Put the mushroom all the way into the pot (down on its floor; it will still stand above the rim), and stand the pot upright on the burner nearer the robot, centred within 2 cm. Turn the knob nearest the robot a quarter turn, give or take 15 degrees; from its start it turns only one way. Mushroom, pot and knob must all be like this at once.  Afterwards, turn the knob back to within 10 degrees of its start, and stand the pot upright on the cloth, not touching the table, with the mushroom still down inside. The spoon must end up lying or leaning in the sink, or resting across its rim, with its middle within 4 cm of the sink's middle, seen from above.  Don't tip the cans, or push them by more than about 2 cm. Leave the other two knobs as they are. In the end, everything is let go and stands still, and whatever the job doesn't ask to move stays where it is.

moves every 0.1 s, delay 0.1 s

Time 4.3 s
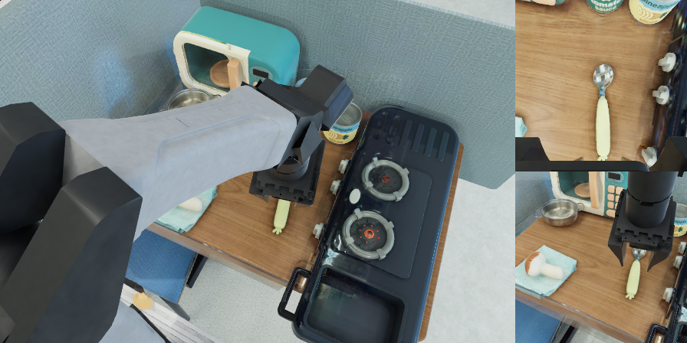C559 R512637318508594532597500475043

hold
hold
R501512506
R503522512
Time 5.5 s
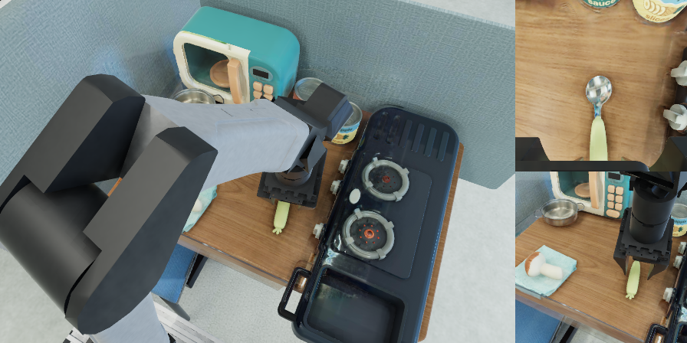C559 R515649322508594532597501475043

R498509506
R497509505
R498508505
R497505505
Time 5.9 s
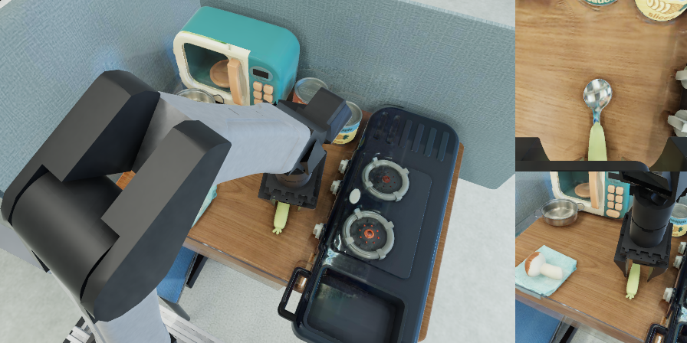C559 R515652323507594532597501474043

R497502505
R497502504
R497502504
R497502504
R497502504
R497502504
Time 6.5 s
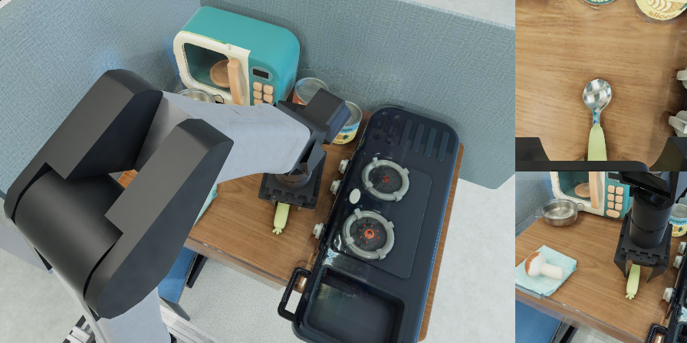C559 R515652323508595531597500474043

R497502504
R497502504
R497502504
R497502504
R497502504
R497502504
R497502504500499500493
R497502504500499500493
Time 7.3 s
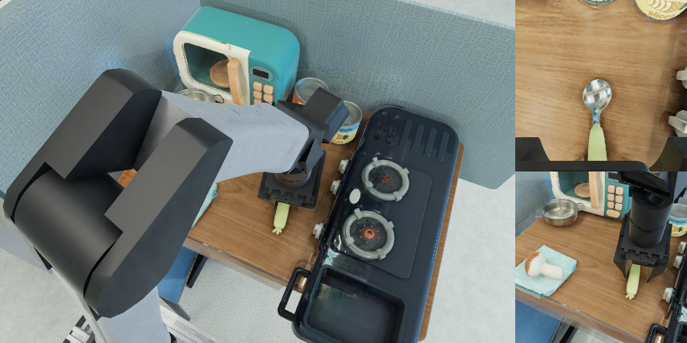C559 R515652323509595531597500474038

R498502503500500500487
R499502500500500501487
R499502500500500501487
R500499498499500501489
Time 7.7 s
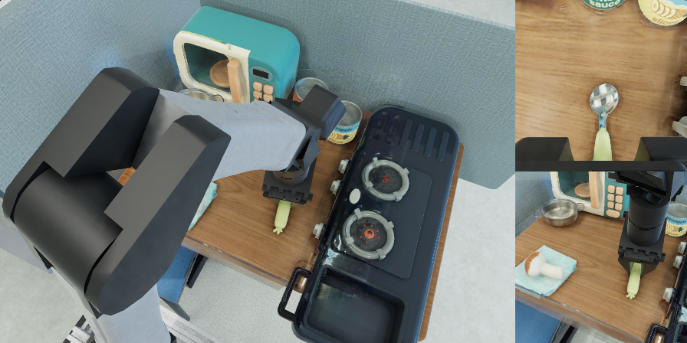C559 R514652325509594532597500475020

R500499498499500501493
R500499498499500500490
R501499498499500500493
R501499498499500500493
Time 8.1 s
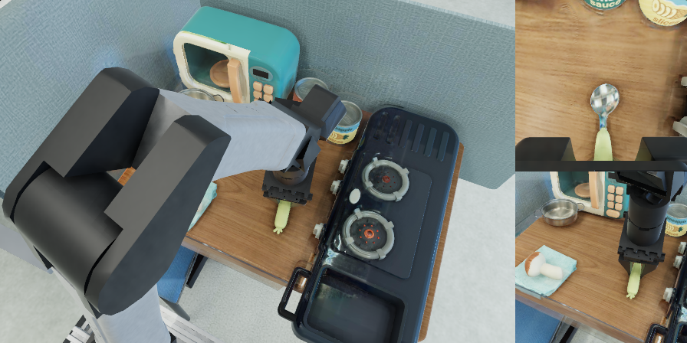C559 R514652325508594532597500475018

R503479496499501500490
R505458494499502500490
R513439489502504498490
R524424489508506493490
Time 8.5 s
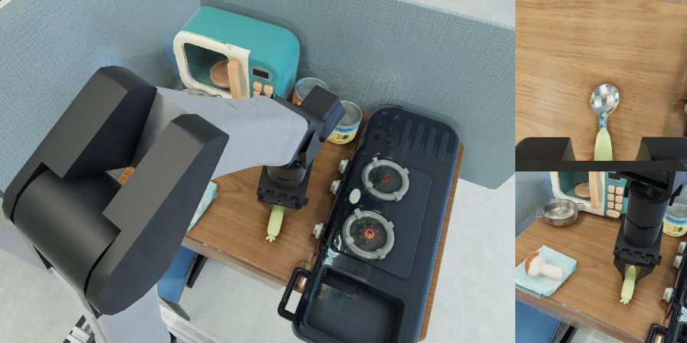C559 R510648319501597523596505474018

R531435481510508491490
R531454474509509492490
R526471469505508494490
R523480465504507496490
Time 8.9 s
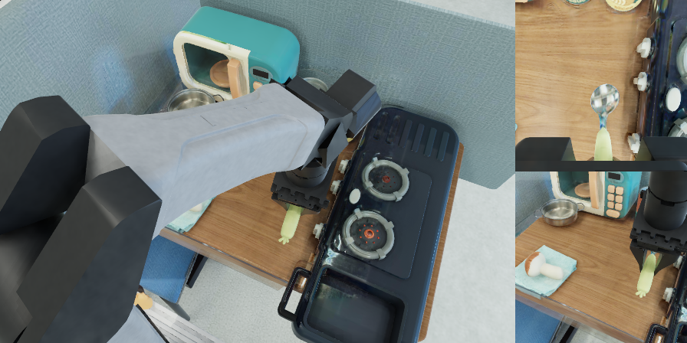C559 R518634310508596527593502463018

R521483462504506496490
R519487459503506496490
R513489469503504496490
R513489469503503496490
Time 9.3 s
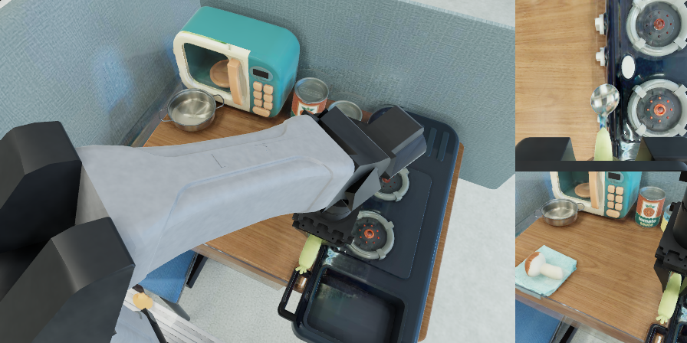C559 R525633298512596527589502454018

R514489466503504496490
R518489459502506496490
R513489468502504496490
R513490469502504496490
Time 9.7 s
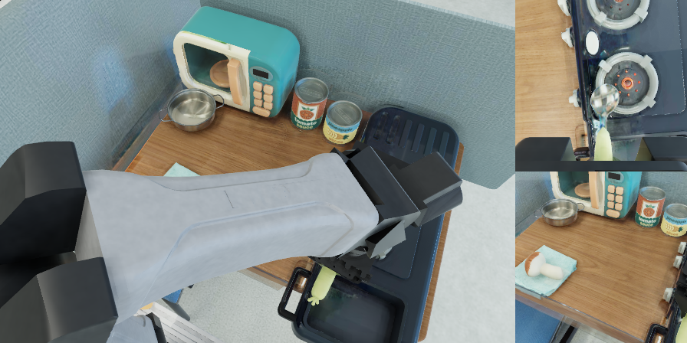C559 R529633288513596526585502448018

R513491467502504496490
R514491464502505496490
R512491469501504496490
R509498479501501497490
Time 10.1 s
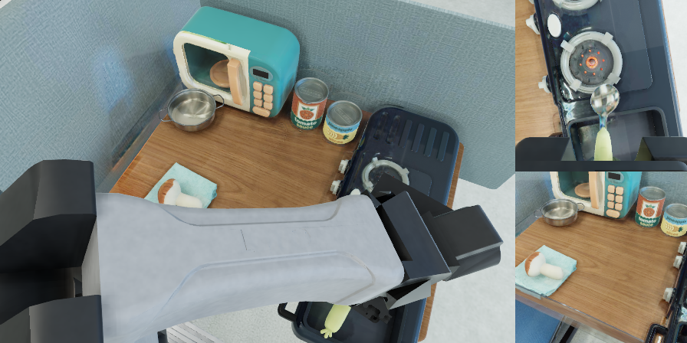C559 R533633277516595526581502441018

R506504487501500497490
R505508491
R502510492
R502508492
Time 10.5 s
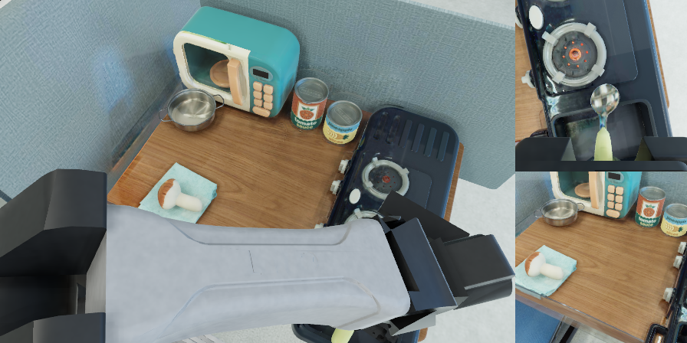C559 R535636274518595526580501441018

R502506492
R503505493501501499490
R503506493
R503506493
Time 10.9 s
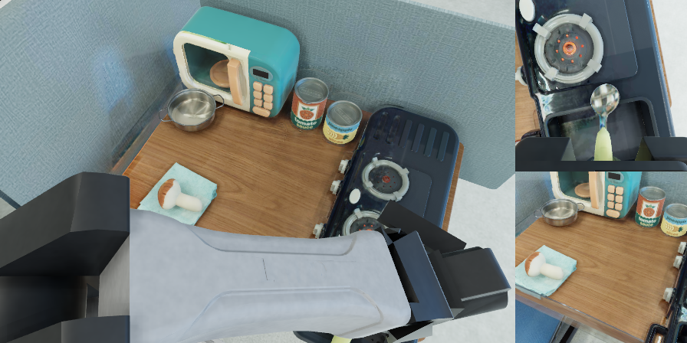C559 R535639273518595526580501440018

R502504494
R501500495
R502498496
R502498496
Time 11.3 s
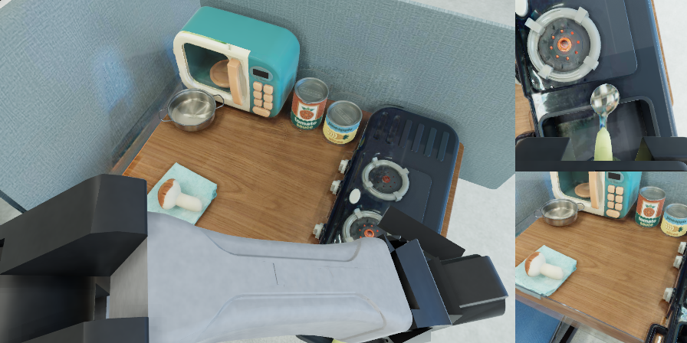C559 R535640272517595526580502440018

R502498496
R502498496
R502497497
R502497498
R501497499
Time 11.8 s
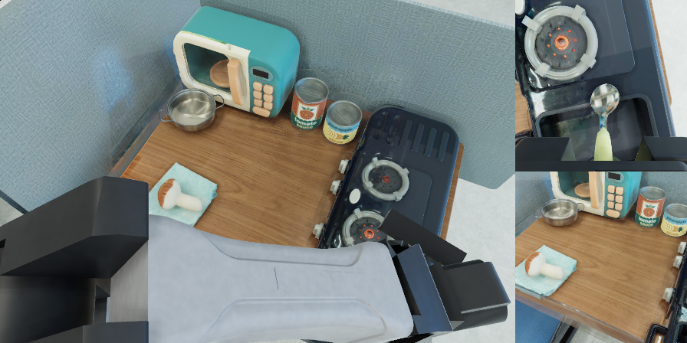C559 R535641271518595526580502440018

R501497500
R501497500
R501497500
R501497500
R501498500
R501498500
R501498500
R501498500
R501498500
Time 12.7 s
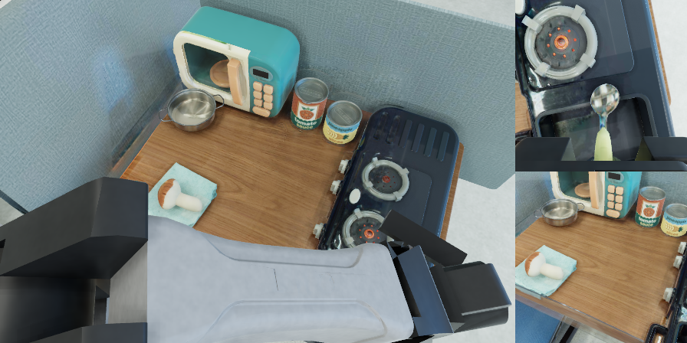C559 R535640271518595527580502440018

hold
hold
hold
hold
R500499500500500499520
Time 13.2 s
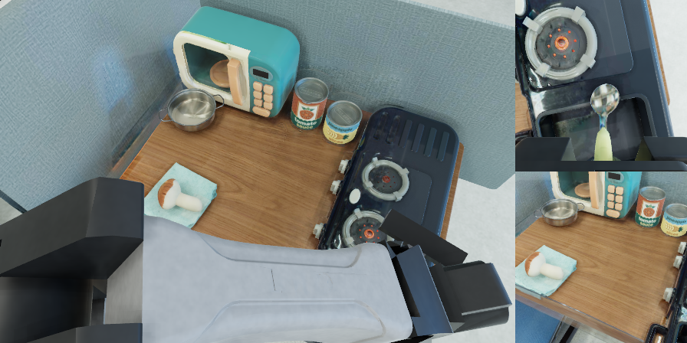C559 R535640271518595527580501440018

R500500500500500500520
R500500500500500500516
hold
hold
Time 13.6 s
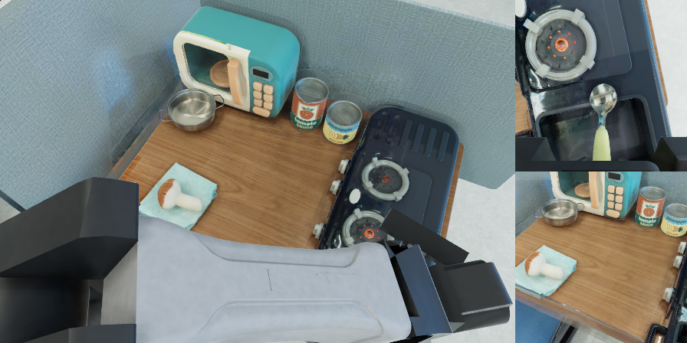C559 R536640271519594527580501440036

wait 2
R499487500500498501500
R499473500501496501500
R502461503503488499500
R509454507505481494500
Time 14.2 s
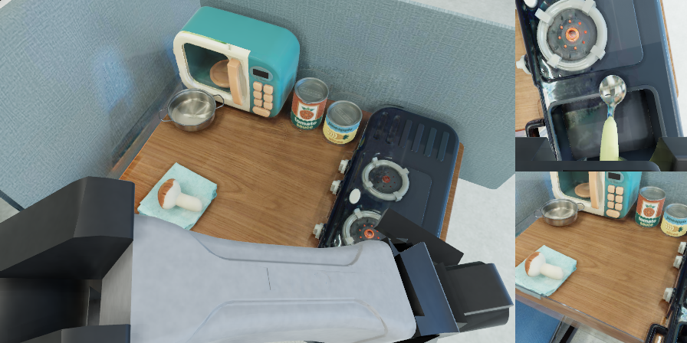C559 R532635271512596527582506443036

R502465513506476494500
R495478518507474495500
R486490524507473497500
R481495528507472497500
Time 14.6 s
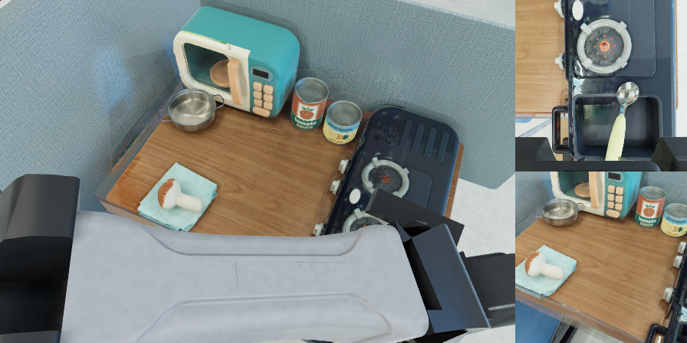C559 R530628273506594535592508462036

R475498532507471498500
R469502531506471500500
R468504530506472501500
R468505529506472500500
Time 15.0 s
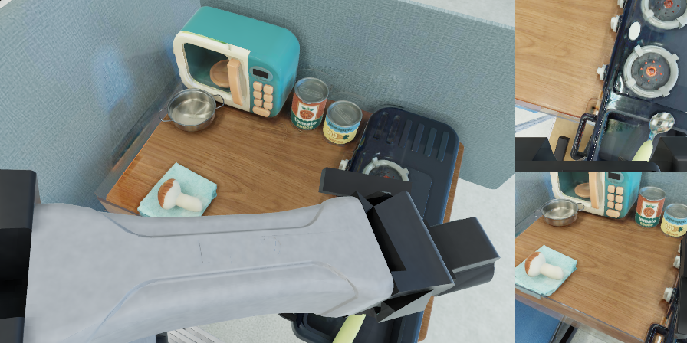C559 R522628283496591541599509490036

R467504529506473500505
R467504528506473501505
R467504528506473501500
R467505527506473501500
